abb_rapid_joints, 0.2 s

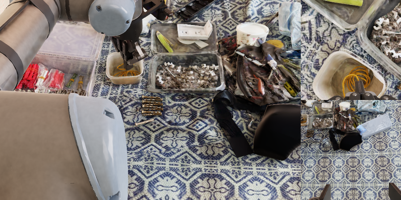R joints -71 -54 -111 -78 82 16, 375 -305 470, 47 1 -88, 1 -100 -1, 88. L joints -93 -152 -45 -74 90 47, 841 76 41, 0 0 -100, -77 -64 0, 2. Camera 158 -8 769, 62 3 -79, 3 -100 -1
T_ROB_R: MoveAbsJ [-71.3,-53.9,-110.8,-78.2,82.1,16.2], vmax, fine, tool0;
T_ROB_R: g_MoveTo 87.6;
T_ROB_L: MoveAbsJ [-92.7,-151.6,-44.7,-74.2,90.1,47.2], vmax, fine, tool0;
T_ROB_L: g_MoveTo 2.1;

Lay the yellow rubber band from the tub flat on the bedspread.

T_ROB_L: MoveAbsJ [-92.7,-150.3,-43.7,-76.1,90.1,47.2], vmax, fine, tool0;
T_ROB_L: g_MoveTo 0.2;
